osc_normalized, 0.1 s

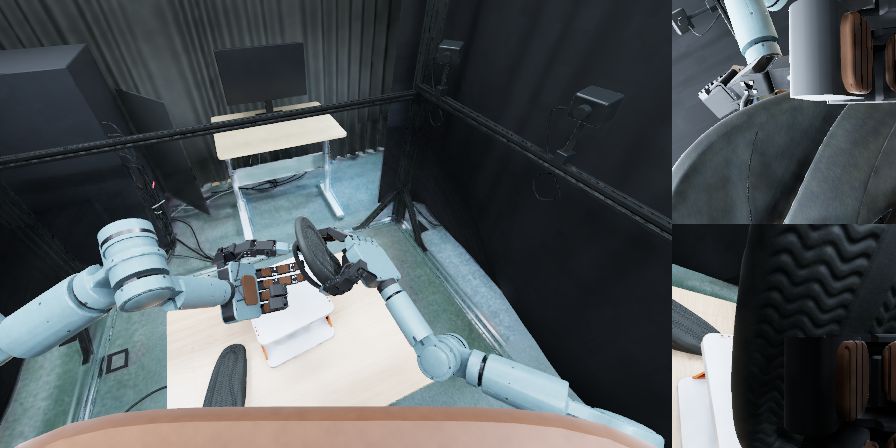R 458 30 463, -14 74 -66, -99 -14 5, 95, tips -68 -56 117, -106 -173 114, -76 -174 113, -14 -82 62, 5 -92 53. L 444 93 511, 18 -93 33, 20 -29 -93, 91, tips -76 64 115, -94 166 114, -71 179 110, -12 83 62, 8 92 53. Base. Camera 59 -2 978, 73 0 -68, 0 -100 -1

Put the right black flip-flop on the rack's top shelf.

[0.000, 0.000, 0.000, 0.000, 0.000, 0.000, 0.39, 0.000, 0.000, 0.000, 0.000, 0.000, 0.000, 0.000, 0.000, 0.000, 0.000, 0.000, 0.000, 0.000, 0.000, 0.000, 0.000, -0.015, 0.005, 0.000, 0.000, 0.000, -0.26, 0.000, 0.000, 0.000, 0.000, 0.000, 0.000, 0.000, 0.000, 0.000, 0.000, 0.000, 0.000, 0.000, 0.000, 0.000, 0.000, 0.000, 0.000]
